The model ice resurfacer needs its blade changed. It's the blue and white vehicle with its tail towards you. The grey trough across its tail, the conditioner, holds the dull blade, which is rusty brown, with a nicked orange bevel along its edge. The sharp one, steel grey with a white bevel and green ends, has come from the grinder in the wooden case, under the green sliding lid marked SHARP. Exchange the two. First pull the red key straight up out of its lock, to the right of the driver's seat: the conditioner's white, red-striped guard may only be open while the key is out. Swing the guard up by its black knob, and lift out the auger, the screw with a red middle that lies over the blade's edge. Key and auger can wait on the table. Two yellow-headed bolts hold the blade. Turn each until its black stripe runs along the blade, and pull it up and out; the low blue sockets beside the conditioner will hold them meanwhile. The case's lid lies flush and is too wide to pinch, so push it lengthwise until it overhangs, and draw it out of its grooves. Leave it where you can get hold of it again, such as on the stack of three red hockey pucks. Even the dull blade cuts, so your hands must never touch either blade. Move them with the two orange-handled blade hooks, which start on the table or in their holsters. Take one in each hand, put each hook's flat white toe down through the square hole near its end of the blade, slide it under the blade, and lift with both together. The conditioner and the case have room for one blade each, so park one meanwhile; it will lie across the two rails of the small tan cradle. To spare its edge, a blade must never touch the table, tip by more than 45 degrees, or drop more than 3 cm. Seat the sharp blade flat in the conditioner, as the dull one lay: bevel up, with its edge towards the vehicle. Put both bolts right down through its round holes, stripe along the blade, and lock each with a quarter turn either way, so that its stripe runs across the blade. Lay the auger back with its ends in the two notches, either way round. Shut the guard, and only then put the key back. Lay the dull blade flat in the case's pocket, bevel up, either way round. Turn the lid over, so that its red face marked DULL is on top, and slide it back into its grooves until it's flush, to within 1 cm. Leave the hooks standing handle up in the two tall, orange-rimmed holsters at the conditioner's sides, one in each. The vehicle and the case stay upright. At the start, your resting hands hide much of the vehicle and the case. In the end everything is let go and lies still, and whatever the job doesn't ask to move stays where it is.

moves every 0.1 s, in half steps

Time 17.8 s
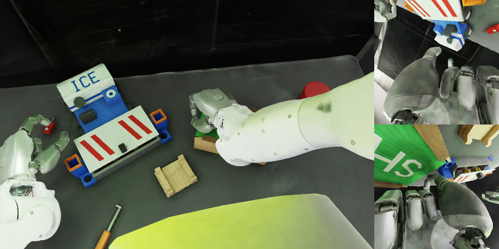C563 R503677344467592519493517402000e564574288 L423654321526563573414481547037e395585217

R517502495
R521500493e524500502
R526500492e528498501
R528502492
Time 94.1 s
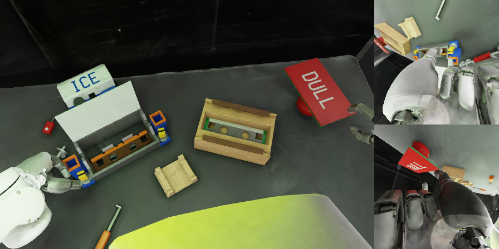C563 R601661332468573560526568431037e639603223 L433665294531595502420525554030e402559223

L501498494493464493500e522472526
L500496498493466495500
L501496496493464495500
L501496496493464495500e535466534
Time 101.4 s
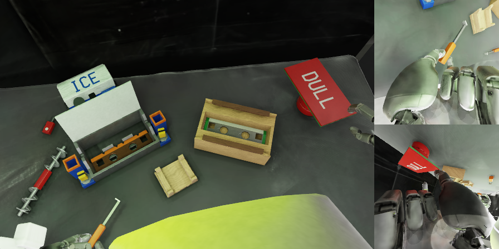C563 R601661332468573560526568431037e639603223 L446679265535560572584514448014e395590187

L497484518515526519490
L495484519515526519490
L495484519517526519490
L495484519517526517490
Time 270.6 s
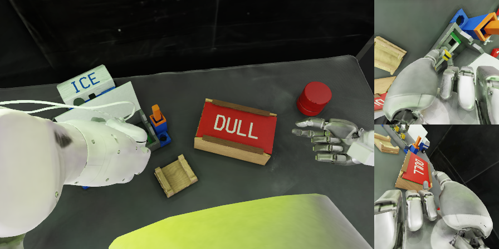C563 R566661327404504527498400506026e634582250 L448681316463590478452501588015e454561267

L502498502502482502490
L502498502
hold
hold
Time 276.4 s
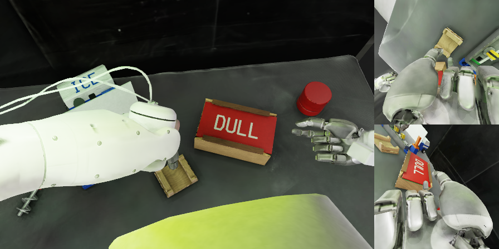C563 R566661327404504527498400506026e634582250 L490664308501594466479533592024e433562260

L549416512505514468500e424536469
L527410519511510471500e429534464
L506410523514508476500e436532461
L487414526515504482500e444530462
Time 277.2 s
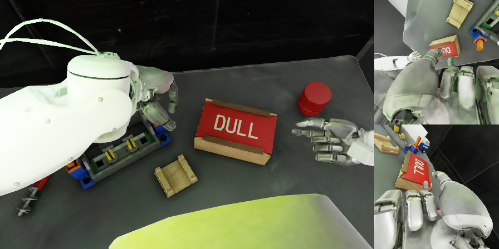C563 R566661327404504527498400506026e634582250 L491631318523596485493517598024e412572247

L494494499e493504493
hold
L501504496
L499504496
L498504498
L500504498
L501504496
L501504496
L501504496
L501504496
L501504496
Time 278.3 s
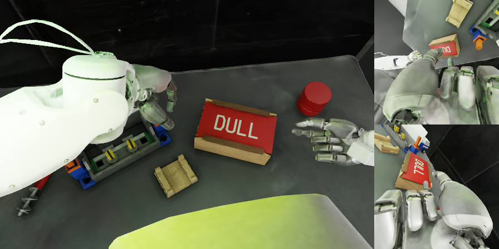C563 R566661327404504527498400506026e634582250 L490631318524596485493517598024e411573246

hold
hold
Le500504500
L505502497500504498500e498512502
L511504494503506496500e496524499
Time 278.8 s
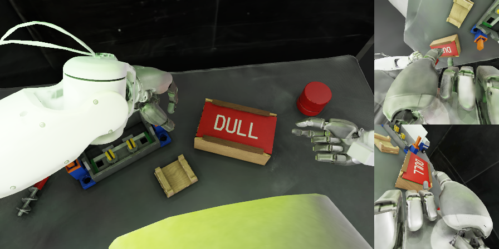C563 R566661327404504527498400506026e634582250 L491631317524596485496516599024e411575246

L515506492505508497500e494536499
L515506492507510495500e492548497
L513506492509508493500e489558490
L505506495511506494500e489564484
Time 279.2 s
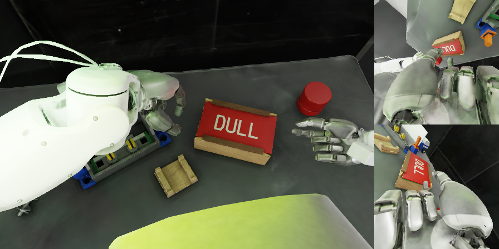C563 R566661327404504527498400506026e634582250 L494632316526596489502511599024e409584245

L494504497513504494500e488568478
L484504499513502494500e487570469
L469506503515498496500e488570463
L452508506516492501500e489568456
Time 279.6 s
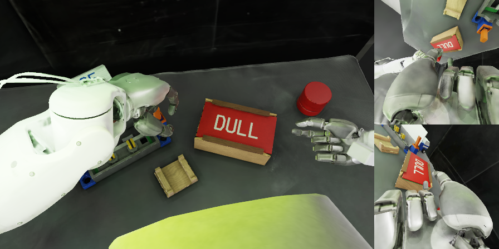C563 R566661327404504527498400506026e634582250 L491632316530595500503499600024e406599239

L436510507515488505500e489564447
L422512507517484509500e490556441
L408516503516480513500e491550436
L397518499513478516500e491542434
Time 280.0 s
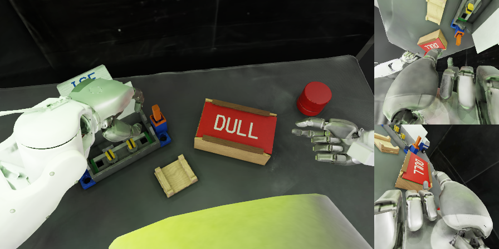C563 R566661327404504527498400506026e634582250 L471634318520596518490484598024e404612225

L390518494511478520500e493532434
L387514487510478524500e493524434
L388512481508478526500e495518436
L392508478506478525500e494510442
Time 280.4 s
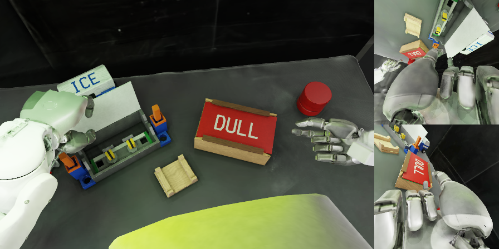C563 R566661327404504527498400506026e634582250 L446636316498596527477473594024e403617211

L401504475506480525500e495504446
L411502475504482525500e496500453
L427500476502486523500e496498463
L443496480501490518500e497496471
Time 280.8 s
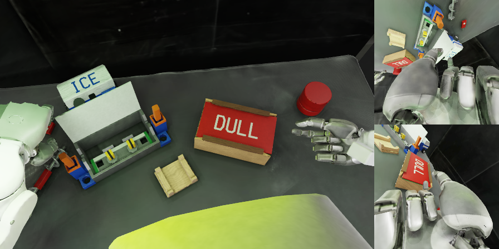C563 R566661327404504527498400506026e634582250 L429635311480593529472466590024e402618202

L460496485500492512500e497496479
L477498490501494508500e500498488
L490500496e501500494
hold
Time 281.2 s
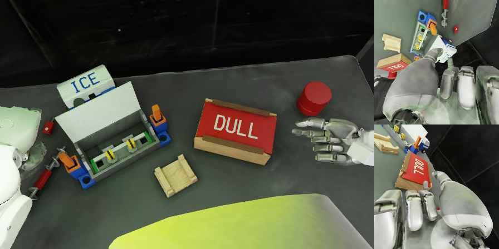C563 R566661327404504527498400506026e634582250 L423635309472592528470464588024e402618199

hold
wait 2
L497508506503498494500e505510497
L489530518509488481500e521536493
L475564526516474466500e543566485
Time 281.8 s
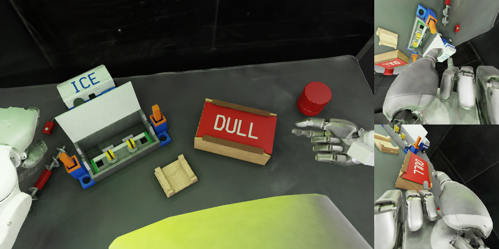C563 R566661327404504527498400506026e634582250 L421639312479593532461463584024e406623198

L460600522519462457500e565584473
L445634501518452454500e582590459
L438656471513444458500e593580451
L444660446508444465500e592564449
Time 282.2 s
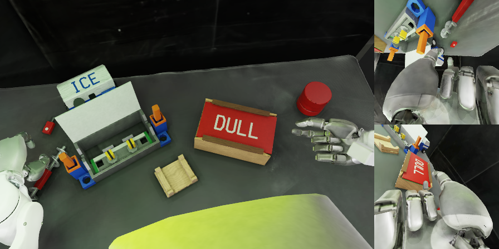C563 R566661327404504527498400506026e634582250 L409668310495592539423472557024e421639190

L458636436502454474500e579544454
L478586452500472486500e549524472
L493532481499490494500e518508489
L498506498
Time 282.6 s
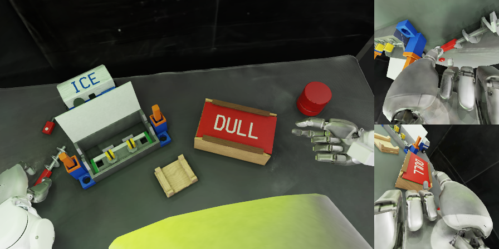C563 R566661327404504527498400506026e634582250 L404683302497592538412479542024e431645184

hold
hold
hold
L502512502
L501524504
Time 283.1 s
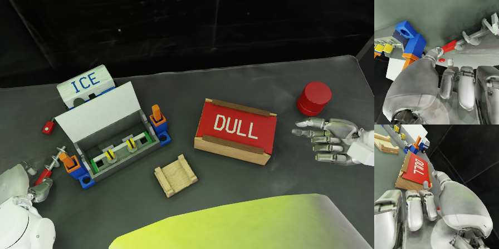C563 R566661327404504527498400506026e634582250 L405685302497592538412480543024e431645185

L502520502
L502516502
L501518504
L501514504
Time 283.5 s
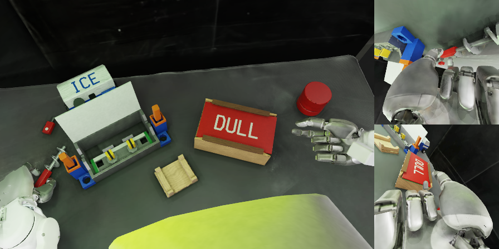C563 R566661327404504527498400506026e634582250 L405689303497592538412480543024e432645186

L500510502
L500506502
hold
L500500500502500502477
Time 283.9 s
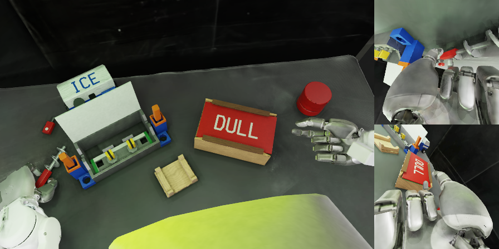C563 R566661327404504527498400506026e634582250 L405691303497592538412480543024e432646186

L500500500502500502477
L500502500500500500488
L500502500498500500488
L500502498498500500488
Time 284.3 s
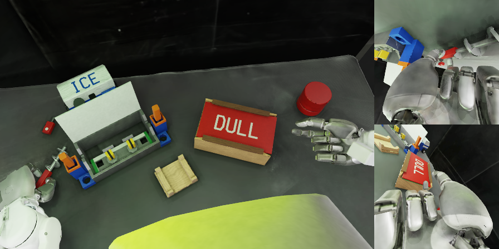C563 R566661327404504527498400506026e634582250 L405690304497592539412479542015e432646186

L500496498
L500490498
L500478500
L500470500
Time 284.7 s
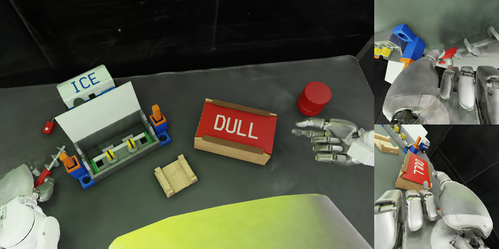C563 R566661327404504527498400506026e634582250 L405687303497592538412479543014e432645186

L498462500
L498456498
L498474500
L498496500
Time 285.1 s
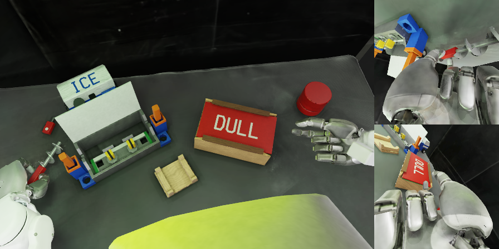C563 R566661327404504527498400506026e634582250 L405681303497592538412479543014e431645186

hold
hold
L499476508506500503490e500500502
L491412529515502509490e496500513
L482334544525502518490e491500527
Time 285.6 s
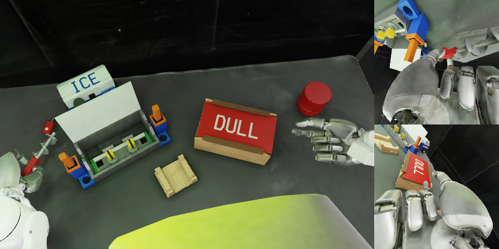C563 R566661327404504527498400506026e634582250 L404667307493589546414472541014e430645188

L481274541536502528490e488500534
L485244520539500533490e487498538
L491246490539498533490e485496540
L497272467537494531490e488496534
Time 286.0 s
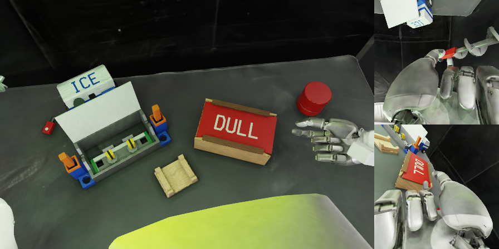C563 R566661327404504527498400506026e634582250 L401614309473568568424442528014e427644195

L503324458528494525490e489496529
L503398468518496515490e493496517
L502464488507498507490e497498506
L500492498
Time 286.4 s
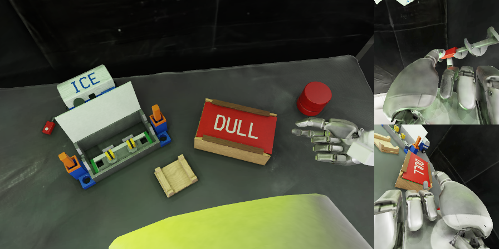C563 R566661327404504527498400506026e634582250 L401595305465557574429432520014e426644199

hold
hold
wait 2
L503504505e500500502
L518514523498506498490e497498506
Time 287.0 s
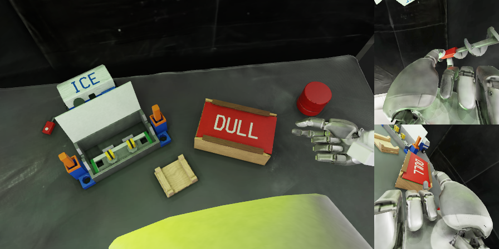C563 R566661327404504527498400506026e634582250 L403596306466558574430432521014e426644199

L537526545498514498490e492494511
L555538560496520499490e488492512
L569554571494524499490e485490516
L583570575494528499490e483488517
